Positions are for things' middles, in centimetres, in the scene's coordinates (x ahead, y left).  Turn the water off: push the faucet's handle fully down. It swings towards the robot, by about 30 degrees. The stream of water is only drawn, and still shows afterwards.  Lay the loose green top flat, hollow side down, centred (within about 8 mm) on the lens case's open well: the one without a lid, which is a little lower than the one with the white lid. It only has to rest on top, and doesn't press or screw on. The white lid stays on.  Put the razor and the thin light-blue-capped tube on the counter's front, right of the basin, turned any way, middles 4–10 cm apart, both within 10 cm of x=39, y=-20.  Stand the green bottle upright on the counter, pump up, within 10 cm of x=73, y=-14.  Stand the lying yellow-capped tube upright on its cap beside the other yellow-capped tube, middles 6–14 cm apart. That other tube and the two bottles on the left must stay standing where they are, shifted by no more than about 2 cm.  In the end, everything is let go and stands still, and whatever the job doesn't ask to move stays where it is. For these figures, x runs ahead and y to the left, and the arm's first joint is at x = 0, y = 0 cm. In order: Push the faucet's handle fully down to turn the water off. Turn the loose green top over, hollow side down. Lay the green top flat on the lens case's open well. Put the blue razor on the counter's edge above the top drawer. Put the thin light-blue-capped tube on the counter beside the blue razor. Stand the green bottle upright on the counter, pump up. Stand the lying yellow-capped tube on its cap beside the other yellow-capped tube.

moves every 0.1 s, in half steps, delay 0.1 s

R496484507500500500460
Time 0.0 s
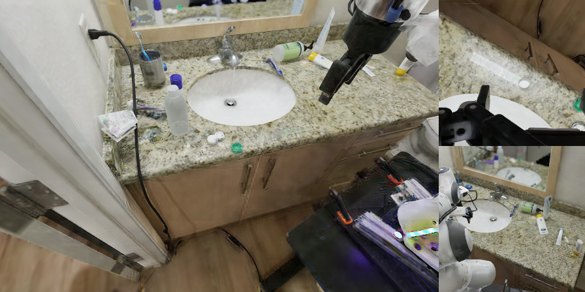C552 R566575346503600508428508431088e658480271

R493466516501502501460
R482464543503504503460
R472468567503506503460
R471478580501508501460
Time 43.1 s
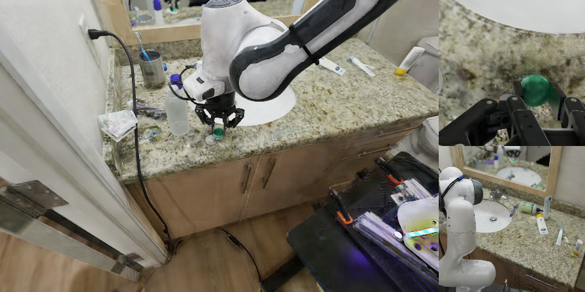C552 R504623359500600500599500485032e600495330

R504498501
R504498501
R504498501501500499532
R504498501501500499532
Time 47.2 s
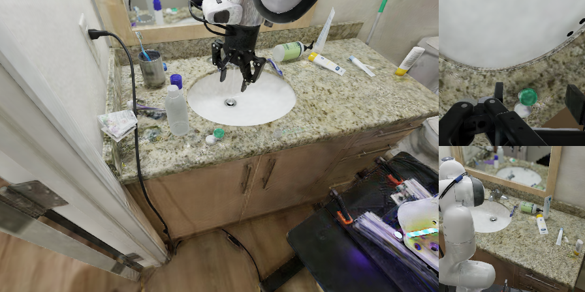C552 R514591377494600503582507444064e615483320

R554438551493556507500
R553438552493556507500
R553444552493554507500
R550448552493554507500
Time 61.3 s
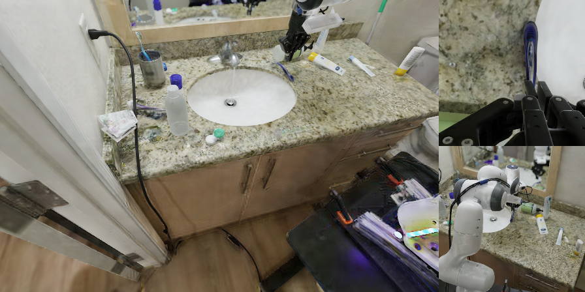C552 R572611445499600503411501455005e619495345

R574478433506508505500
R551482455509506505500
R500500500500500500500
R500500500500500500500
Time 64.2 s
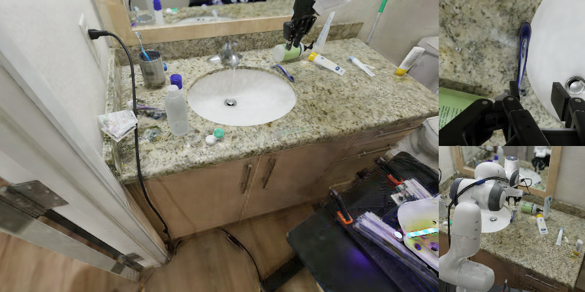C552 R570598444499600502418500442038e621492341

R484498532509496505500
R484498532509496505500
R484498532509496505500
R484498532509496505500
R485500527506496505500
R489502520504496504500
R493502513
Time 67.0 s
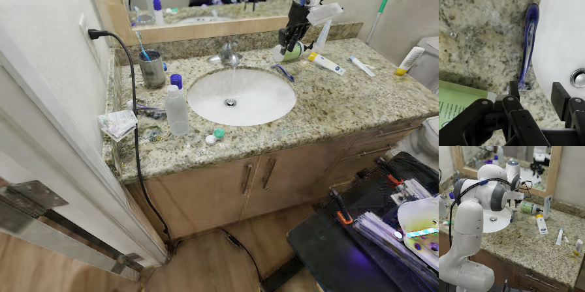C552 R568608449495600506419500442038e619496346

R510570495500514497500
R508552497501512499500
R508540494501510499500
R508532494501510499500
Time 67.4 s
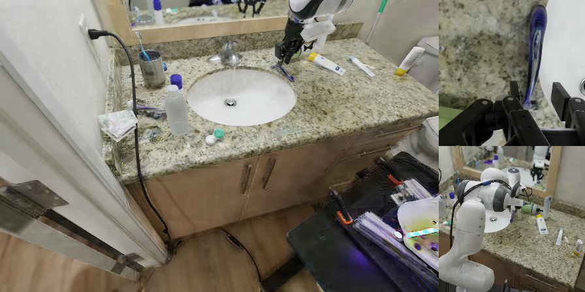C552 R568619449495600506417499444038e618500350

R510524493501508499500
R510520493500508497500
R510518493500508497500
R508516494500506497500
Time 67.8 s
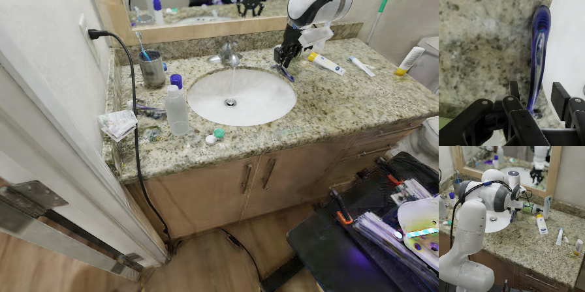C552 R568623449495600506416499445038e617502351

R507516496501506499500
R507518496501506499500
R507516496501506499500
R508510494500506497500
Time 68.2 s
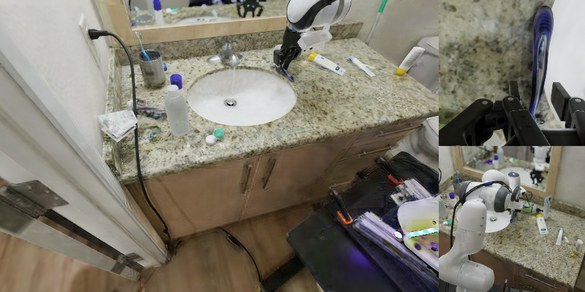C552 R568625449495600506416499446038e617503352

R508506494500506497500
R508502494501506496500
R507500496503506497500
R507500496503506497500
R508500494501506496500
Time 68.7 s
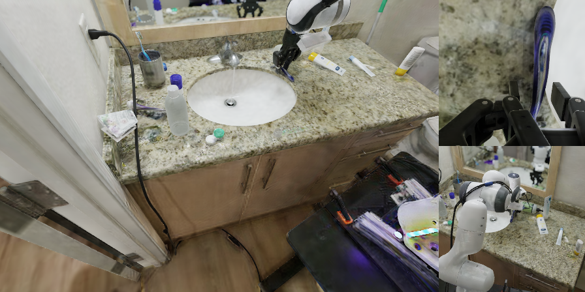C552 R568626449495600506416499446038e617503352

R508500491500506497500
R508500491500506497500
R508500491500506497500
R508500491500506497500
R508500491500506497500
R508500491
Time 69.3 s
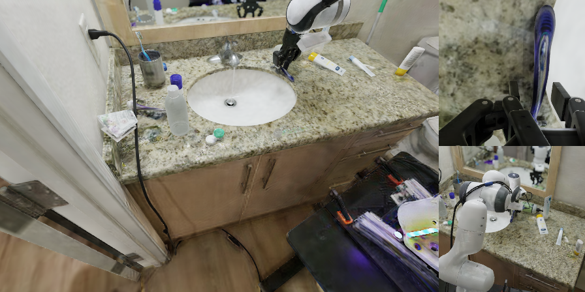C552 R569627449495600506415499447038e616503352

R507498493
R503496494
R503496494
R503496494
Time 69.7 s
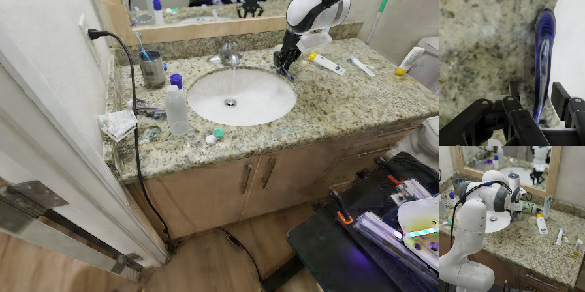C552 R569627449496600506414499448038e616503352

R503496494
R503496494
R503496494
R501496496
R503496497
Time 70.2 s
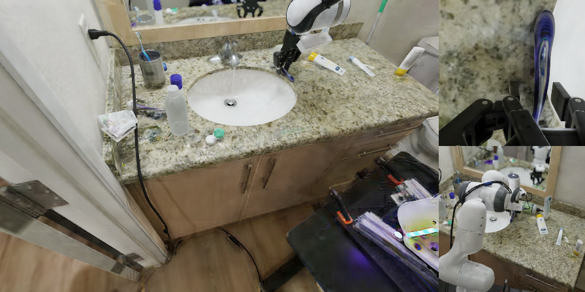C552 R569627449496600506414499448038e616503352

R500496500
R501496501
R500496503
R500496503
R501496499
R503494497
R503494497
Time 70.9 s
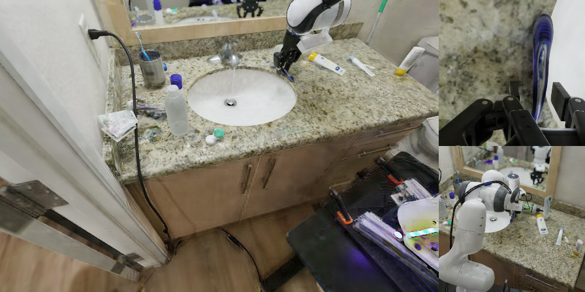C552 R569627448496600506414499448038e616503352

R501494499
R501494501
R501496501
hold
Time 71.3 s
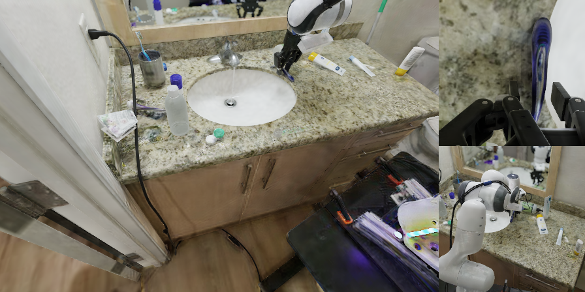C552 R570627447496600506414500448038e616502351

hold
R501500501501498499462
R500500503501498499462
R500500503501498499465
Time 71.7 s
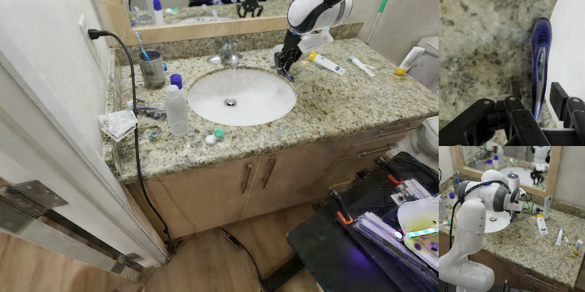C552 R570626447496600506414500448030e616502351

R501498501501498499475
R501498501501500499485
R501500501501500499489
R501500501501500499489
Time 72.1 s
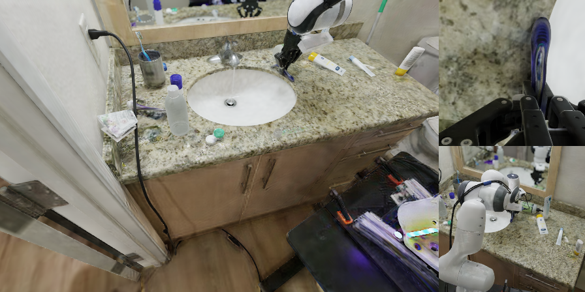C552 R570626447496600506414500448011e616501350

R501478501500500500489
R501458501
R513424493
R523398481499502499490
R547408459496506496490
R566426441494508497490
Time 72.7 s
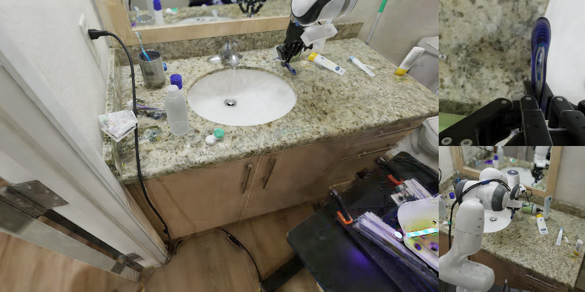C552 R570617448495599509414500449011e618498347

R577450430494508497490
R584472422494510497490
R584482422493510499490
R581486425497510500490
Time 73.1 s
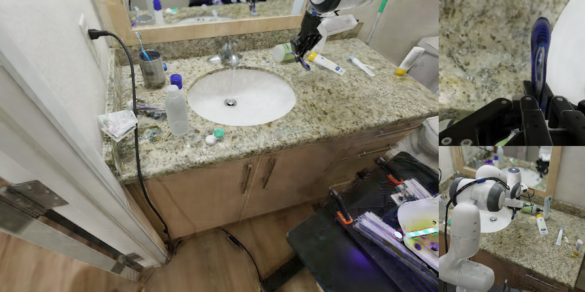C552 R580609440497600508412501453011e623489338

R577488430499510501490
R576490431500510503490
R574492433500510503490
R574494433500510503490
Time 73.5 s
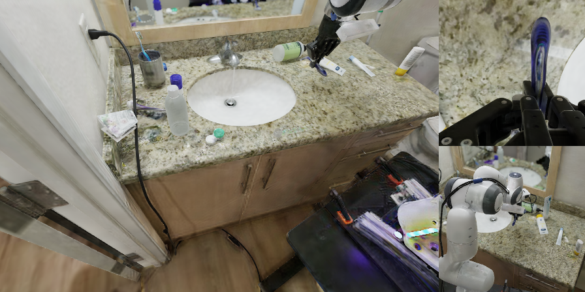C552 R593609430498600506409501458011e628483330

R574496435500510503490
R573498437502510504490
R572500438502510504490
R573502440502510504490
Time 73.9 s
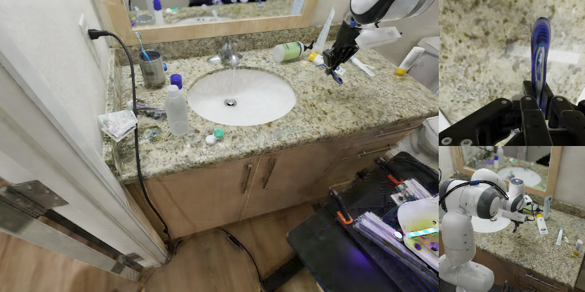C552 R604609421499600506407501463011e633479322

R572502441503508503490
R570508443503508503490
R570512445503508503490
R564514453
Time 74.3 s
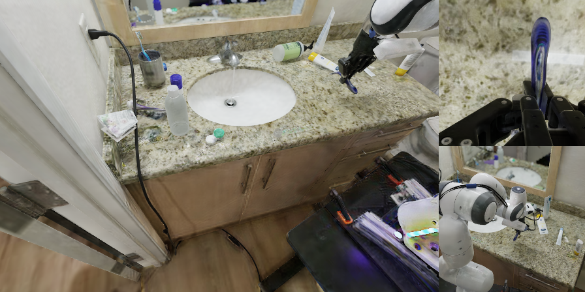C552 R615612411498600506405500469011e637477315

R549528469501502501490
R533536482
R522542494
R514534505
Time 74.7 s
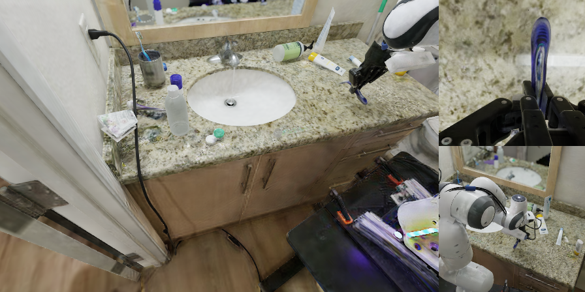C552 R622616404498600506404500473011e639476312

R509534514
R506534520
R504534523
R504532523
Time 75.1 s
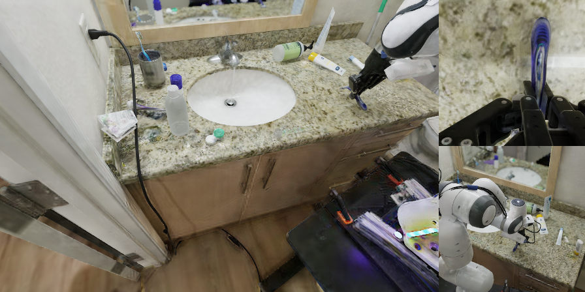C552 R624620402498600507404500473011e639477314

R504530523
R502528524
R501526523
R501526523
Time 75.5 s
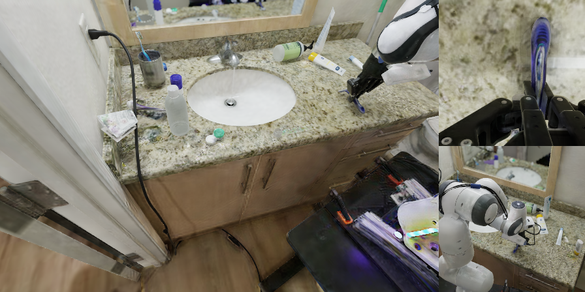C552 R624624402498600507404500473011e638477317

R501520523
R498516523
R498510523
R498508523
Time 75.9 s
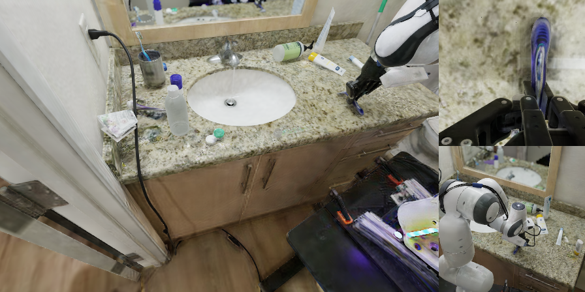C552 R624626402498600507404500473011e637478319

R498506523
R498506523
R498506523
R498506523
R498506523
R498506523
R498506520
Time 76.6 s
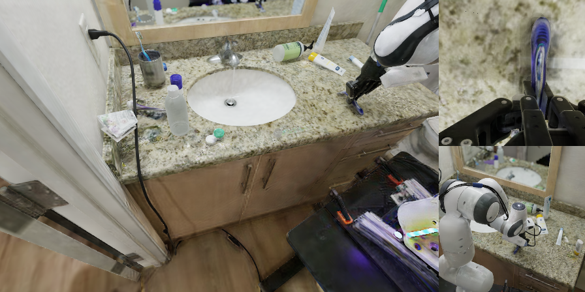C552 R624626403498600507404500472011e637478320

R499506513
R499504507
R499502504
hold
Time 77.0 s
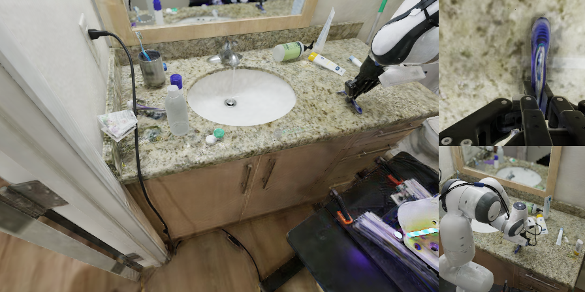C552 R624626405498600507404500471011e637479321

hold
R499502501500502500527
R499502501500502500527
R499502501500502500527
R499500501500502500517
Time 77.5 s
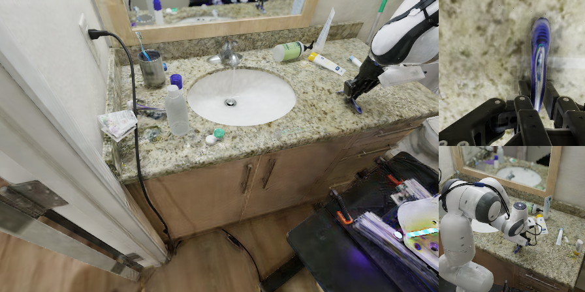C552 R624627405498600507404500471025e637479322

R499498501500502500508
hold
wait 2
R500474500500502500506
R501450499500500500506
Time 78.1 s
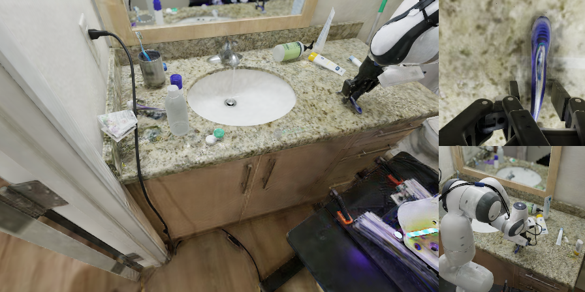C552 R624627405498600507404500471039e637479321

R507410507500500500505
R514376511
R531378529499498499500
R544392541497496497500
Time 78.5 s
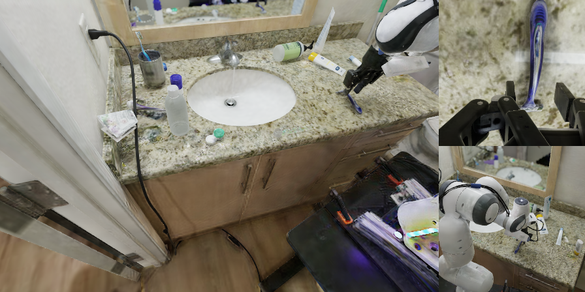C552 R623618409496600508404499471044e638477317

R555418549496494496500
R548450537494494495500
R548464542494492495500
R548472551494492495500
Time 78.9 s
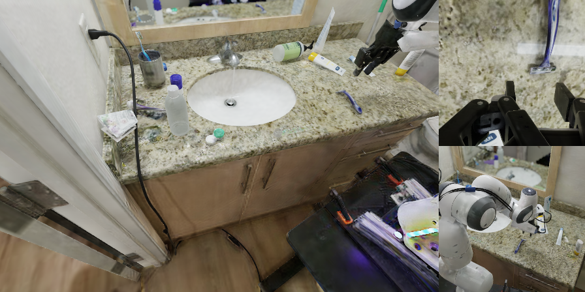C552 R629605417495599510404498471044e641476313

R554472565494492495500
R546480554494492495500
R547482558493492496500
R546480562493492496500
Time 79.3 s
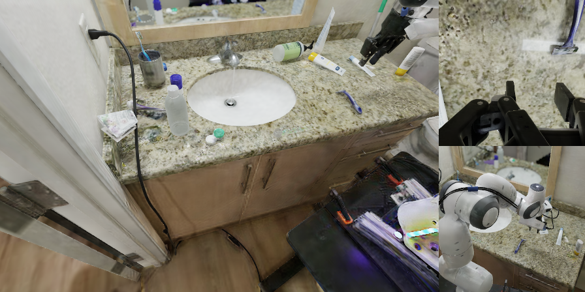C552 R635601426497599510405500468044e641477317

R550476572493492499500
R541480558493494499500
R541482561493494499500
R542482564493494499500
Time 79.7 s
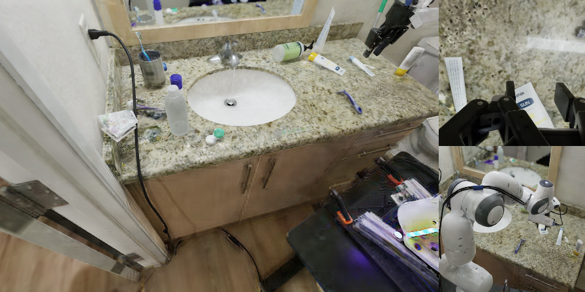C552 R641598436497599510406501466044e641479324

R546480574493494499500
R539482558494494500500
R543484562494494500500
R543484565494492500500
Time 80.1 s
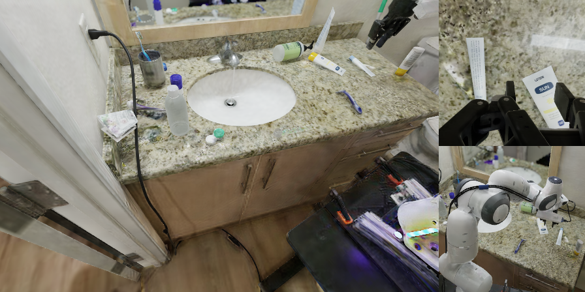C552 R647596446497599510407501464044e641483331

R549480573493492499500
R540484560493494499500
R539492558493494499500
R533498553494494500500
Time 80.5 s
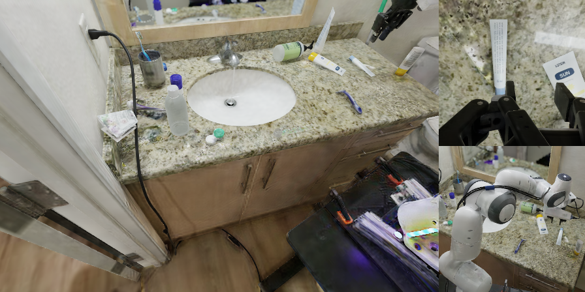C552 R652594456497600509408501462044e641487338

R531500549494494500500
R528500543494494500500
R524498536494494500500
R516494524494496500500
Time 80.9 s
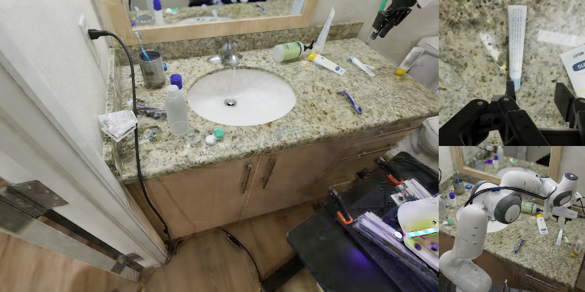C552 R657595463497600509408501460044e642491345

R510500512494496500500
R506504503494496500500
R503508497494496500500
R503510494494496500500
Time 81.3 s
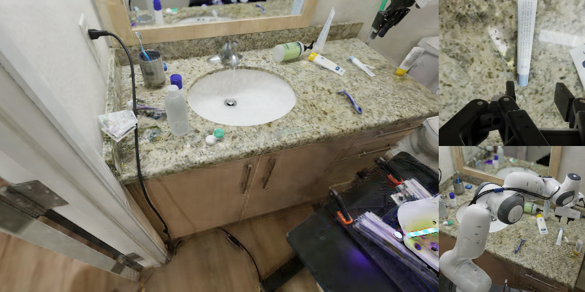C552 R658596466497600509409501459044e642494348

R503510494
R501508496
hold
R501496499
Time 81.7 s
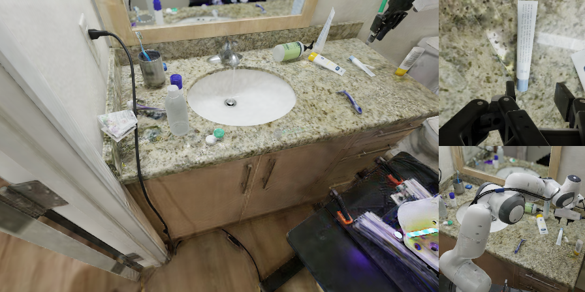C552 R658599466497600507409500459044e642495349

R501492499
R501490499
R503490497
R501492496
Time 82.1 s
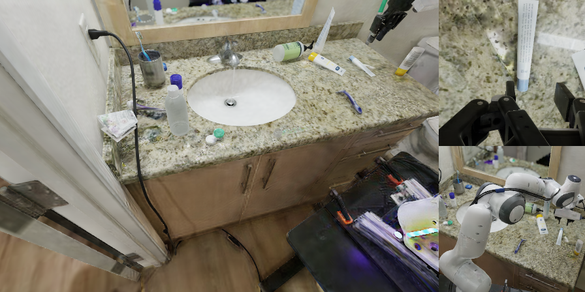C552 R658599466497600507409500458044e642495350

R501494496
R501494493
R501494493
R501494493
R501494493
R501496493
R498496493
R498496493
R500496494
R500496494
R500496494
R500496494
R500496494
R500496494
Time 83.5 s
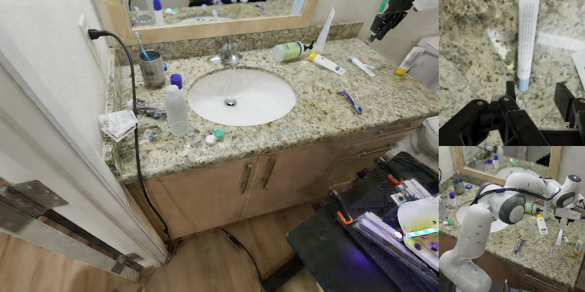C552 R658599466497600507409500458044e642495350

R501496496
R501498496
R501498496
R501498496
R501498496
R500520500
R497540506
R495568511
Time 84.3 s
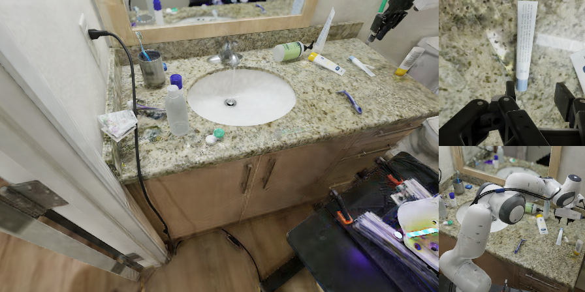C552 R658599466496600506409499458044e642495350

R492590520
R492598529
R491594533506500497500
R493578534507500498500
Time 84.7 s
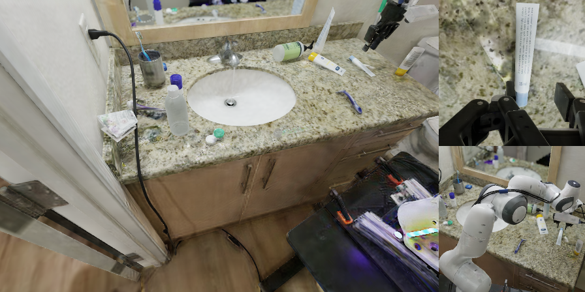C552 R657610466496600504409498458044e642499354

R492562531507500498500
R495548528507500498500
R495538526507500498500
R496530524507500498500
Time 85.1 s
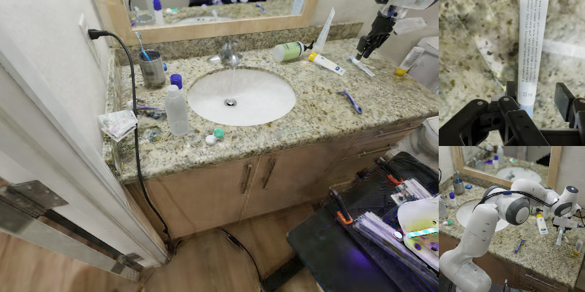C552 R657620468497600504409499458044e641504358

R496526521506500500500
R498524520506500500500
R496524519507500501500
R496524519508500500500
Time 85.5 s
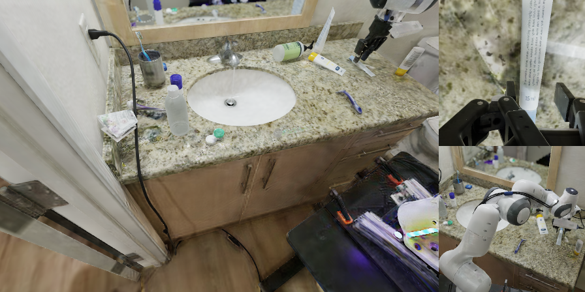C552 R657623468497600503409499458044e641506360

R498526517508500500500
R499522516506500500500
R498518514
R498512514506500500500
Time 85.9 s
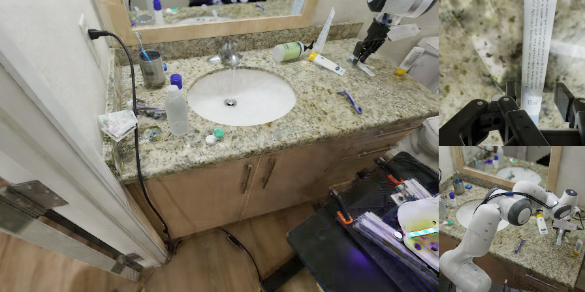C552 R657625469497600504409499458044e641507361

R496508516506500500500
R496506516506500500500
R498506514506500500500
R498506514506500500500
R498508514506500500500
R498508514506500500500
R498508514506500500500
R498508514506500500500
R498508514506500500500
R498506511
